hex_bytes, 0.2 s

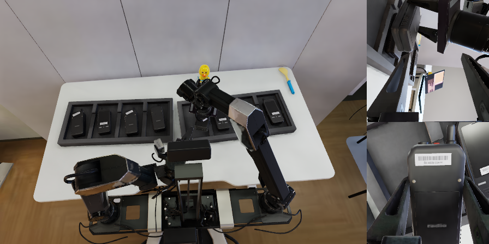R 69 796 516, 10 91 39, 97 -1 -22, 54. L 10 743 379, 39 14 91, 6 -99 13, 59. Camera 890, -2 86 50, 100 2 0

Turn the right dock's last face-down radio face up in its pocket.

87C95E6E1761807954DC080080080080080080060E
